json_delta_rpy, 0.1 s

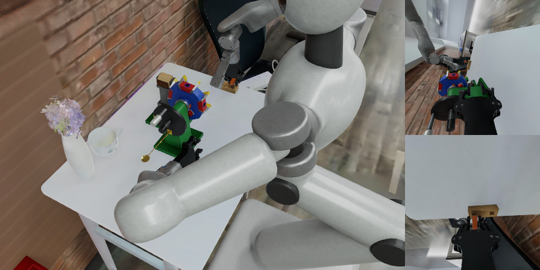R 365 -375 51, 0 -23 -97, 100 0 0, 24. L 305 44 96, -1 -97 -23, -31 23 -92, 31. Camera -76 710 983, 32 -60 -73, -88 -47 0

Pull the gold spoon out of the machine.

{"right": {"position": {"x": -0.1, "y": 2.3, "z": 8.4}, "grip": 0.36}, "left": {"grip": 0.45}}
